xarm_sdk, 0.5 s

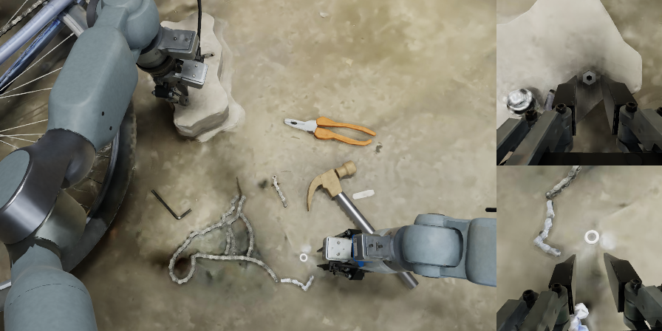R 227 -87 41, 4 49 -87, 100 -8 0, 27. L 552 165 104, -10 -19 -98, -97 24 6, 21. Camera 130 62 1264, 23 -1 -97, -6 -100 0
right.set_servo_cartesian([227.0, -87.0, 40.7, -179.8, -29.7, 85.2])
right.set_gripper_position(223)
left.set_servo_cartesian([552.0, 165.3, 103.8, 176.6, -12.0, -103.2])
left.set_gripper_position(175)

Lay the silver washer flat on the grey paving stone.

right.set_servo_cartesian([231.0, -80.1, 41.3, -179.8, -29.8, 85.1])
right.set_gripper_position(225)
left.set_servo_cartesian([551.1, 162.8, 103.1, 176.6, -12.3, -103.0])
left.set_gripper_position(178)
